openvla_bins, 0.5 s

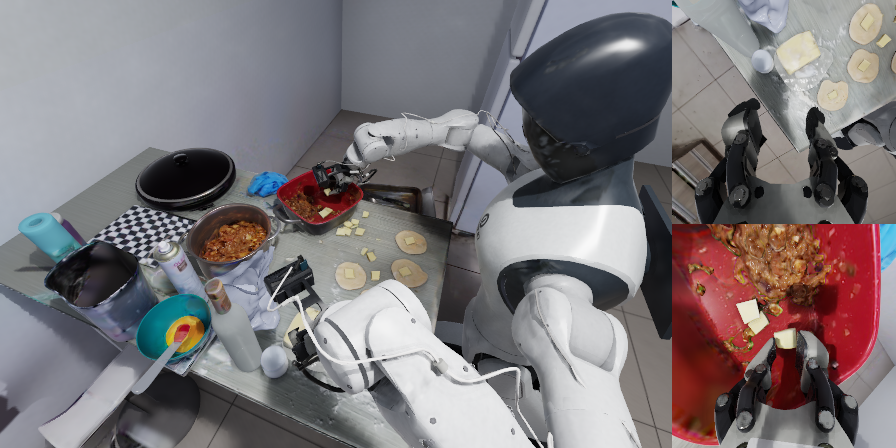R -22 -119 1100, -52 53 67, -36 -85 39, 24. L -35 193 534, -29 32 90, 81 -41 41, 50. Camera 1045, 0 -70 -71

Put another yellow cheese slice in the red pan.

115 142 146 132 130 132 105 128 128 128 128 128 128 107
